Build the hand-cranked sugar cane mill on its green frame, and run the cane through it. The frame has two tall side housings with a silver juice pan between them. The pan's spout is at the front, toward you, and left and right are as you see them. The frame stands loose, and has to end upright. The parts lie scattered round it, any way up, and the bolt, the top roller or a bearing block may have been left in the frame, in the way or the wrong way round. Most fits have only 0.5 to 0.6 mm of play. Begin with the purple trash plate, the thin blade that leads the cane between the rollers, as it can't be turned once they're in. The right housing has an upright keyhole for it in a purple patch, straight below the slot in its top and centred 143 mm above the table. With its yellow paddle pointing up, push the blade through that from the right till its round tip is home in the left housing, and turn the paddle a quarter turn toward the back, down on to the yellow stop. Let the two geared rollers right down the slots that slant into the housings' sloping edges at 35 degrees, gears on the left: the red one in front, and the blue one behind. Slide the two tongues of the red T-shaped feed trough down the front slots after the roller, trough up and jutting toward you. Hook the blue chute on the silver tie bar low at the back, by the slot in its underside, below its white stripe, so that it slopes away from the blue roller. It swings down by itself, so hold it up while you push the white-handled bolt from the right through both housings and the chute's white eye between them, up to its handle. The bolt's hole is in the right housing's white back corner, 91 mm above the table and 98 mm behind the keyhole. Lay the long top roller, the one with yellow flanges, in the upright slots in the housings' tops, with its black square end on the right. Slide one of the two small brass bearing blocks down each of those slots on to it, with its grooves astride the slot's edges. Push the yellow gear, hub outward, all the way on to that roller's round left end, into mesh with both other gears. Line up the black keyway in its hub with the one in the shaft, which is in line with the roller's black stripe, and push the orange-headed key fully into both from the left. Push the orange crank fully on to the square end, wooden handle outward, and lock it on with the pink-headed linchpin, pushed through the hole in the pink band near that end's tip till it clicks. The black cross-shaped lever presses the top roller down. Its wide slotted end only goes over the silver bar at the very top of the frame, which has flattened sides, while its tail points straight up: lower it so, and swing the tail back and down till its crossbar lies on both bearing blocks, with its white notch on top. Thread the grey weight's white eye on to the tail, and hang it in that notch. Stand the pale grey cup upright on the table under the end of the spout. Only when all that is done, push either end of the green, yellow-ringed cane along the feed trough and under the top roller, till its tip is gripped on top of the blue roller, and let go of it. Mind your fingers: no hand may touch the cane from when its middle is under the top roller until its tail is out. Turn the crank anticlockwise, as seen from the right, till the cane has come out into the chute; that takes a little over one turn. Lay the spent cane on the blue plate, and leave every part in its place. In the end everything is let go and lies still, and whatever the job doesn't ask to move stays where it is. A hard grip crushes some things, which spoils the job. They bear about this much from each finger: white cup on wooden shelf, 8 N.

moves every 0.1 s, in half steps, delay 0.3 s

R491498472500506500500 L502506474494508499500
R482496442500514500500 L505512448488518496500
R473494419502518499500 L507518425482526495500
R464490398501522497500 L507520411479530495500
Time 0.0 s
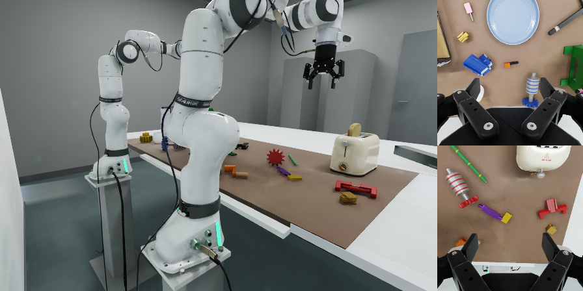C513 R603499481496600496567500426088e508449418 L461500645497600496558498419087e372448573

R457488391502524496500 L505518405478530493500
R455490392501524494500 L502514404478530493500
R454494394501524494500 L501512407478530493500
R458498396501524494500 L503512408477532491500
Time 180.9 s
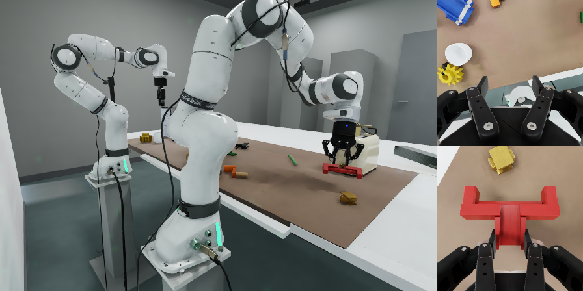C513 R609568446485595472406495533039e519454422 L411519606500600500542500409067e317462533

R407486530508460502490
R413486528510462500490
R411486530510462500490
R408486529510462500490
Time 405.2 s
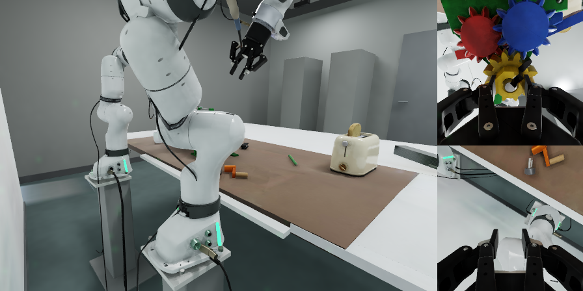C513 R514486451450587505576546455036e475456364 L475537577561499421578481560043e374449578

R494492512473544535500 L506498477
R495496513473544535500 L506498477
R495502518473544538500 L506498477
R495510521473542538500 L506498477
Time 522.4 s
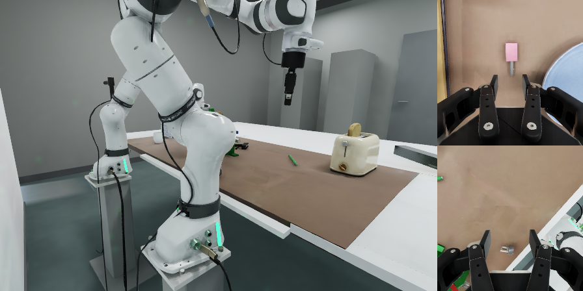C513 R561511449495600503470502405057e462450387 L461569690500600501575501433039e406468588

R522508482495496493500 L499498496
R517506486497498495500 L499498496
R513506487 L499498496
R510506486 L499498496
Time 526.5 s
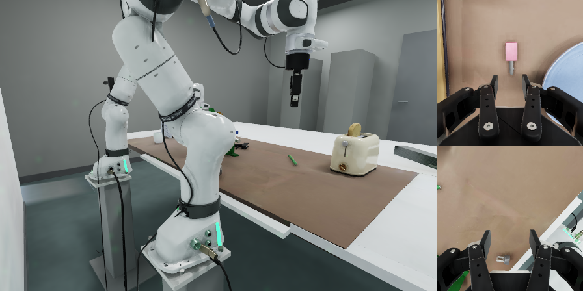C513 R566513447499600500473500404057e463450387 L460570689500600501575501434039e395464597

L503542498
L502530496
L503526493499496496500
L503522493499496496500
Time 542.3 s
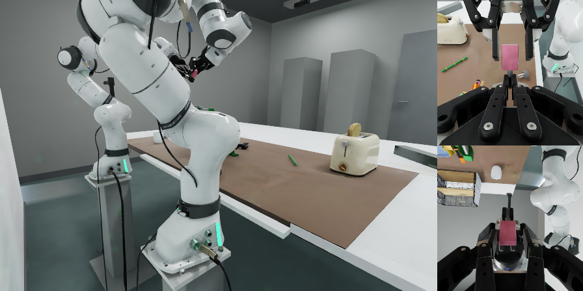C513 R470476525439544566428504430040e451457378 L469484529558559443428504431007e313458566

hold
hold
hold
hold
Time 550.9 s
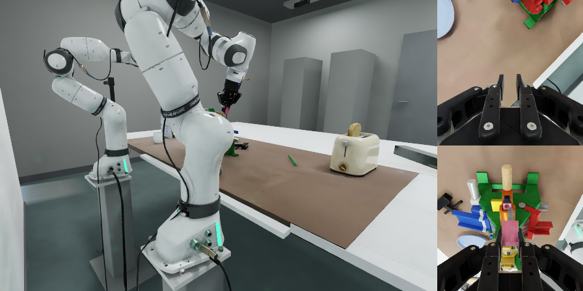C513 R509521530477590538420505440023e461449404 L424509591521598493490495401021e307467538

R499506516 L472530526501490519500
R497506514 L471528525502492518500
R499506513 L473526521501492516500
R498504508 L478524518500494514500
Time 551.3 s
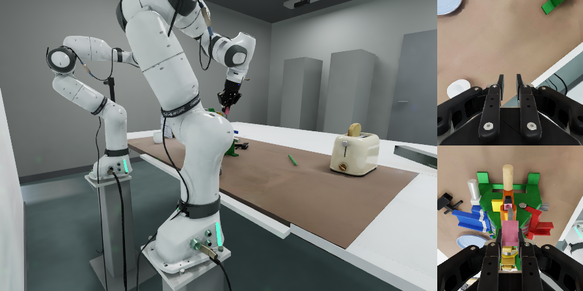C513 R509522531477590538421505439023e462449404 L419514598512599497499497400021e311465536

R499502506 L479522515500494514500
R497500502 L481522511499496513500
R496498501 L481522511499496513500
R496496498 L481520511501496512500
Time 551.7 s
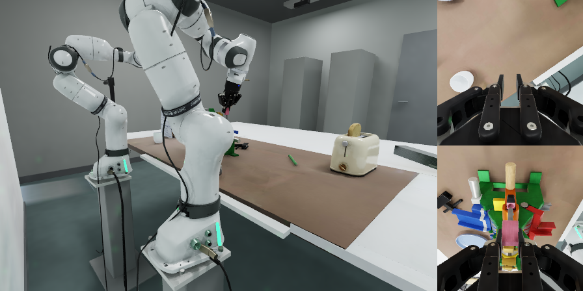C513 R509522532476589538422505438023e463448405 L416516602507600500505499400021e313463535

R498498497 L482518510500498510500
R501498494 L485516503498500508500
R501498494 L490514500498500508500
R501498494 L491512497497502507500
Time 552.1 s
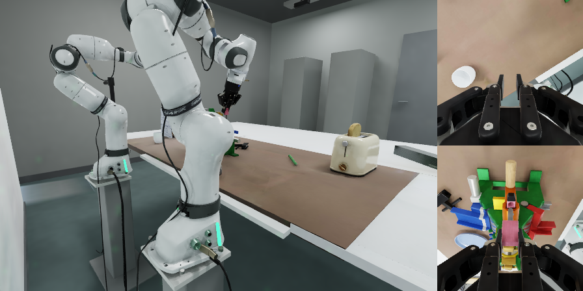C513 R508522533475589538422505437023e464448406 L414518604504600501508501400021e315462535

R501498494 L491512497497502507500
R501498494 L491512497497502507500
R501500494 L493510497499502506500
R499500496 L496508498
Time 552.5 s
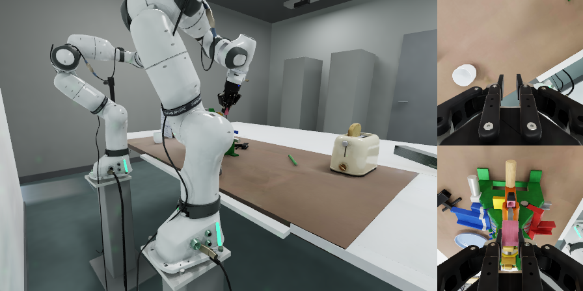C513 R508522533475589538422505437023e464448406 L414518605502600501508501400021e315462535

R499500496 L497504499
R499500496
R499500496
R499500496
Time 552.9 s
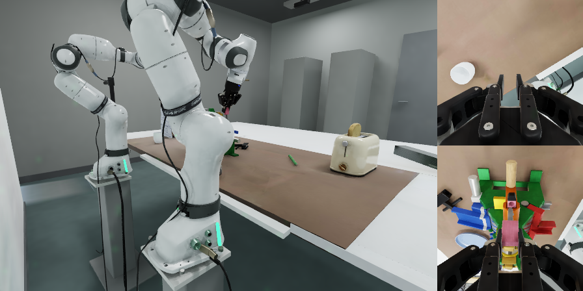C513 R509522533475589538422505438023e464448405 L413520604500600500508500400021e316462535

R499502496
R499502496
R499502496
hold
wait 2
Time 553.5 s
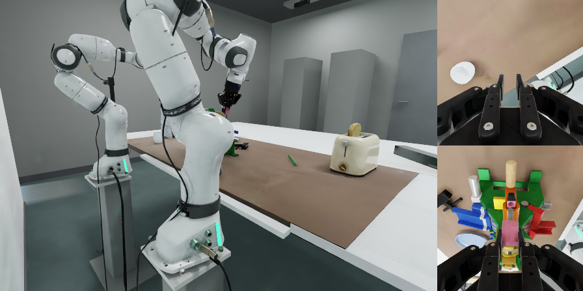C513 R509522533476589538422505438023e464448405 L413520604499600500508500400021e316462535

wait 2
R498504501
R498508501
R498510501
R498512501
R499510503
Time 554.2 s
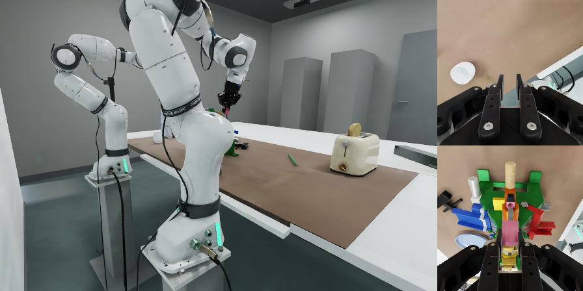C513 R509522532476589538422505438023e464448405 L413520604499600500508500400021e316462535

R499508506
R500504507
R500502507
R500502507
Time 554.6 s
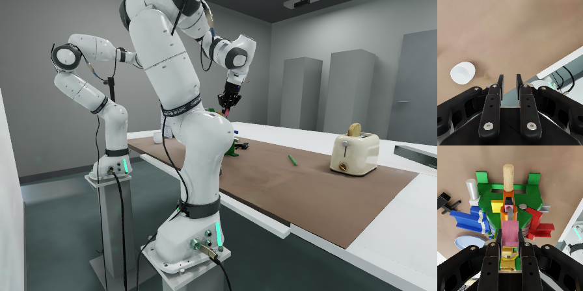C513 R509524532476590537422504438023e464448405 L413520604499600500508500400021e316462535

R500502507
R500502507
R500502507
R500502507
R499502506
R499502506
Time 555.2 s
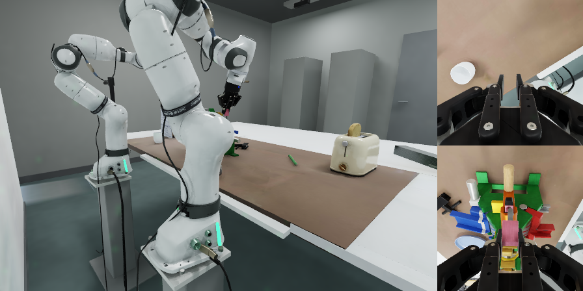C513 R509524532476590537421505438023e464448405 L413520604499600500508500400021e316462535

R498502504
R498502504
R498502504
R501500504
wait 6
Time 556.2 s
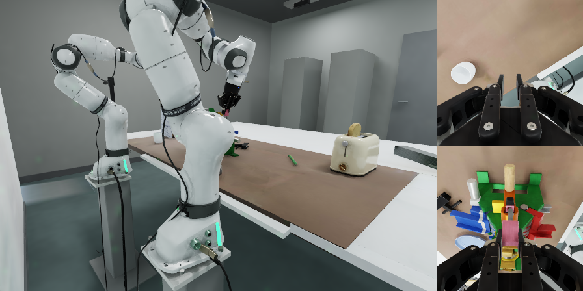C513 R509524532476590538422506438023e464448405 L413520604500600501508501400021e316462535

hold
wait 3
R501496502502500499490
hold
hold
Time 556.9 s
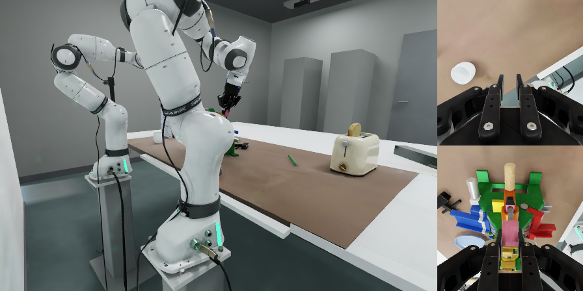C513 R508524532476589538422505438023e464448405 L413520604500600501508501400021e316462535

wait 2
R500506500
R500512500
R499518498
R501524497
R501530497
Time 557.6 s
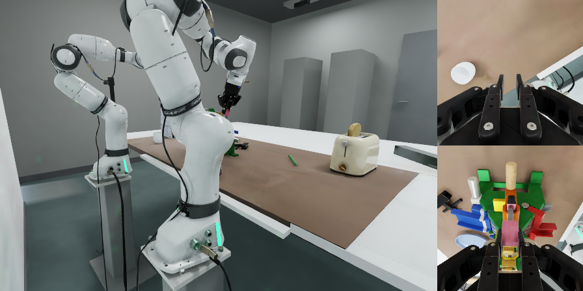C513 R509524533476589539422506438023e464448405 L413520604500600501508501400021e316462535

R502532496
R501526494
R502520496
R503516498
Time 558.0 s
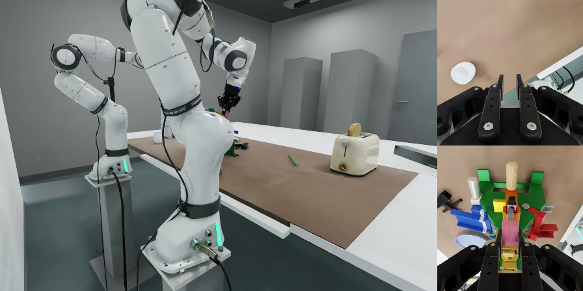C513 R509525533476589539422506438023e464448406 L413520604500600501508501400021e316462535

R502512499
R501510497
R501510497
R501506497
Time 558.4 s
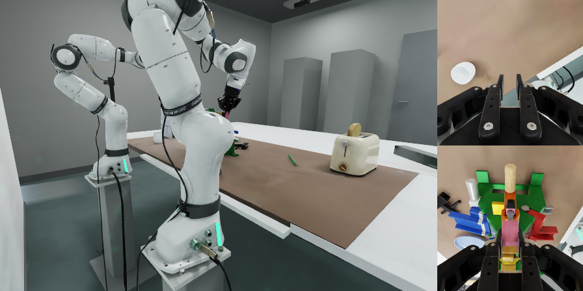C513 R508527533476589539422506438023e465448406 L413520604500600501508501400021e316462535

R501504497
hold
hold
hold
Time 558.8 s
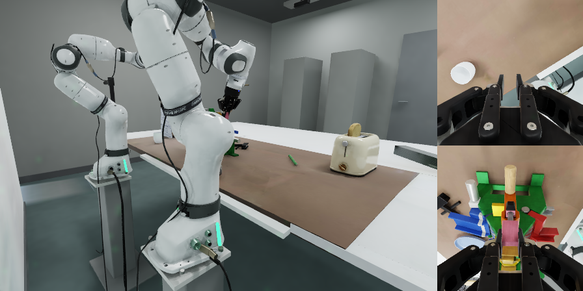C513 R509528533476589539422506438023e465448406 L413520604500600500508500400021e316462535

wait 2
R501508497
R502514499
R502516499
R502518499
R502520499
R502516499
R501518497
R501518497497500499490
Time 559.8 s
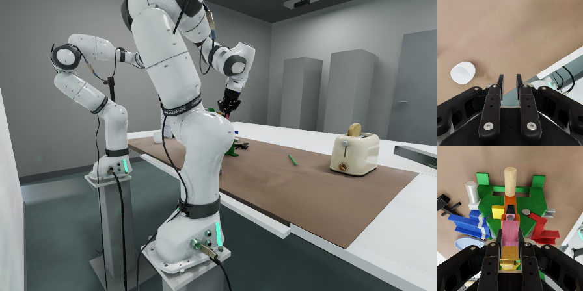C513 R509530533477589539422507438023e465448406 L413520604500600500508500400021e316462535

R501516497
R499516496496500501490
R499520491
R499522491494498502490
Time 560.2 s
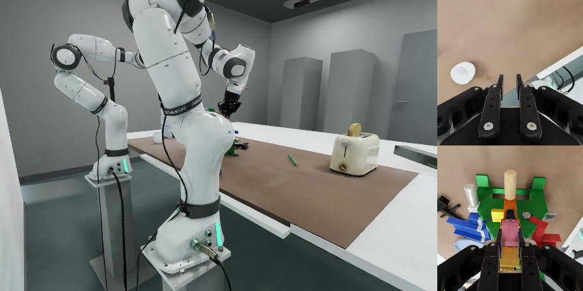C513 R509532533477589539422507438023e465448406 L413520604500600500508500400021e316462535

R499528488494498502490
R498534487491498501490
R497536485491498501490
R497536485491498501490
R497536485491498501490
R497536485491498501490
R497536485491498501490
R497536485491498501490
R497536485491498501490
R497536485491498501490
R497536485491498501490
R499518491496500501490
R500500500500500500490
R500500500500500500526
R499500498500500500526
R499500498500500500526
R497498499500500500518
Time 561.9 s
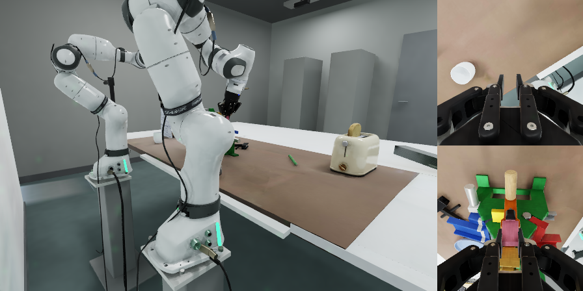C513 R509532533477589539422507438023e465448406 L413520604500600500508500400021e316462535

R494494502
R492492503
R492492503
R494492502
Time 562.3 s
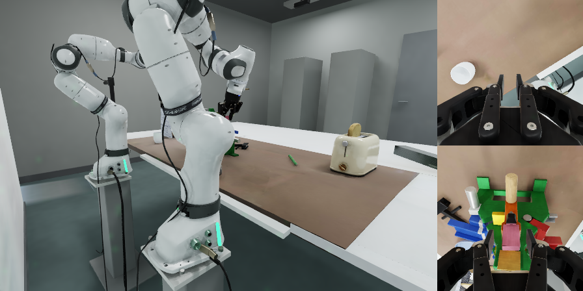C513 R510533532478589539421508439048e465448406 L413520604500600500508500400021e316462535

R495492503
R497492502
R498492501
R500494500
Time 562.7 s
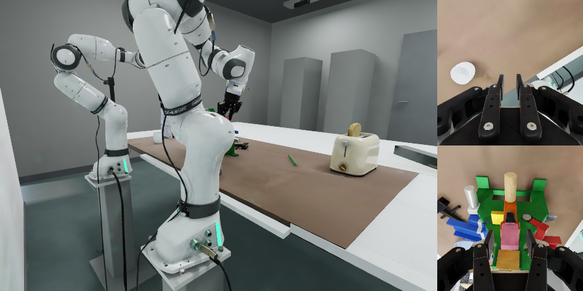C513 R509533533478589539422508438048e465448406 L413520604500600500508500400021e316462535

R503484493 L530510501500502500526
R507472485 L557520502499506498526
R510460479 L584532505499508498524
R508466480 L573530503498506501511
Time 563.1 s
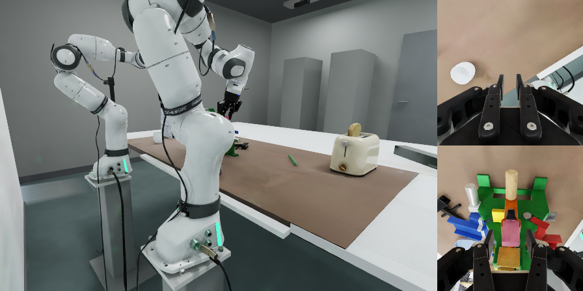C513 R509532533478589540422508438048e465448406 L413520604500600500508500400021e316462535

R508456470 L583536504497504502500
R509450460498498497500 L590534504497504502500
R509438450 L604532504497504499500
R509452457497498495500 L584522503
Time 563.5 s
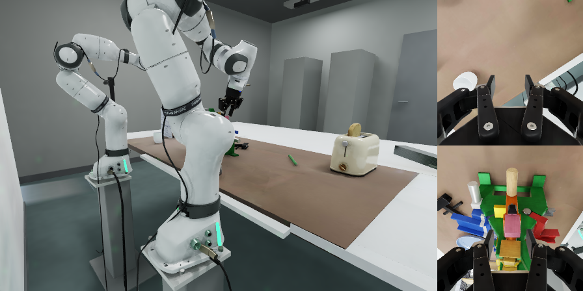C513 R510528532476588540422507438048e464448405 L420523605501600502503502400047e319459539

R506454445494496492500 L587524503497502502500
R502456433493494490500 L593526504496502501500
R501452420490492490500 L604530504496504501500
R502462433493494490500 L586524502
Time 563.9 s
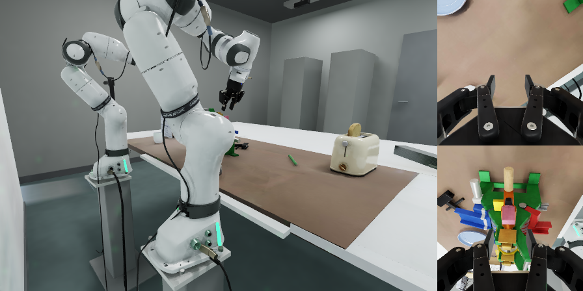C513 R511519528475588541422507438048e461449401 L430528605502600502499502400047e326454544

R503460430492494488500 L592528503496502501500
R504460424492492488500 L597530504496502501500
R504456415492490488500 L607532504497504499500
R507466432493492490500 L586526502
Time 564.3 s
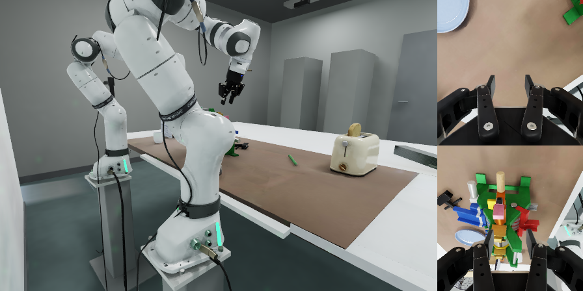C513 R510511520475589539423507436048e456451397 L441531606502600502495502400047e334450549

R509464428492492488500 L590530501496502501500
R511464424491490487500 L596532502496502501500
R512458414489488488500 L607536504494504499500
R511468432492492488500 L589530502
